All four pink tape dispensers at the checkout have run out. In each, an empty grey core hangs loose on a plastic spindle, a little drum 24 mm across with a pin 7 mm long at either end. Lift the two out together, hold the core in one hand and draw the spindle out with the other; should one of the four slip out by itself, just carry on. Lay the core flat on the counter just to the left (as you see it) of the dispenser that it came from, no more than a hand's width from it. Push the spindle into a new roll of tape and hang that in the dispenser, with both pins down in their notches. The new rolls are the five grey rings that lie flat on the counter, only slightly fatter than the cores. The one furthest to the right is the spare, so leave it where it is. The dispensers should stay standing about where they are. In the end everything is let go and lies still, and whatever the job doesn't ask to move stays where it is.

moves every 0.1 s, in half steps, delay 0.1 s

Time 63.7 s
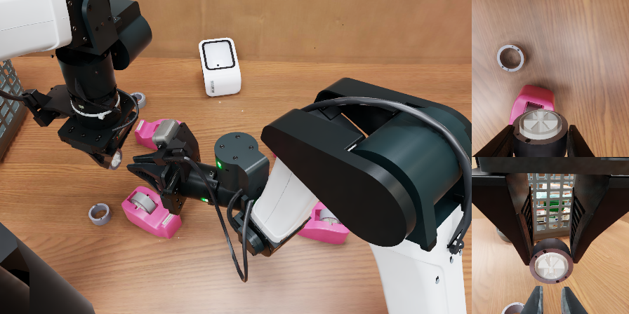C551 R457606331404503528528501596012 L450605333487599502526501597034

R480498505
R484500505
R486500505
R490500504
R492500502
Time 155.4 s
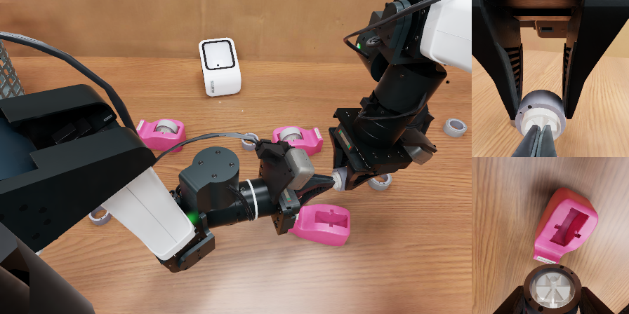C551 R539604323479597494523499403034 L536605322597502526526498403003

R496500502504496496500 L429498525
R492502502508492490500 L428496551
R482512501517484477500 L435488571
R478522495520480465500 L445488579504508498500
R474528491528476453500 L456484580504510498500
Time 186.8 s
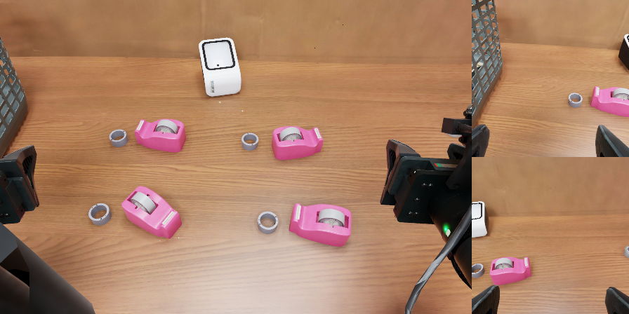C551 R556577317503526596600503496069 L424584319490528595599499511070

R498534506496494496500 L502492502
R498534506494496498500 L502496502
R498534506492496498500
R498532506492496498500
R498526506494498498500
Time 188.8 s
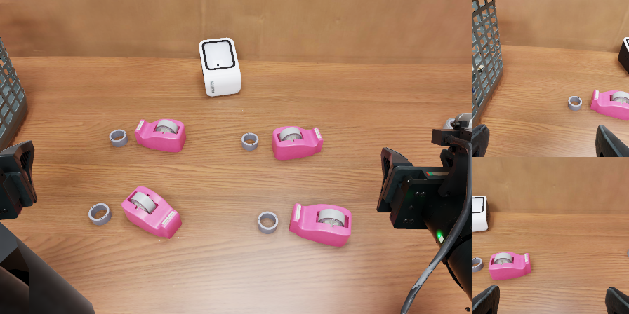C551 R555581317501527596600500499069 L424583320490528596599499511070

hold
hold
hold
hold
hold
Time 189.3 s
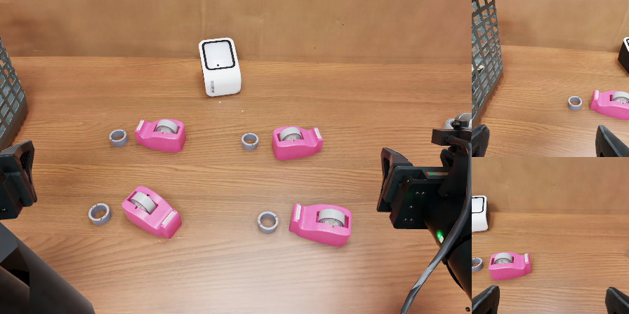C551 R555581317501527596600500499069 L424583320490528596599499511070

done
